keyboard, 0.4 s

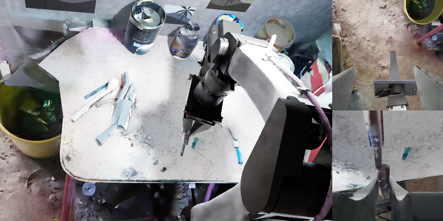R 243 652 267, 0 100 -3, 97 -1 -24, 16. L -299 396 244, -6 89 46, 99 1 12, 87. Camera 711, 26 88 41, 96 -28 0

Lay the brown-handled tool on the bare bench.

R> d15 f18 s3 i1 q11 x16
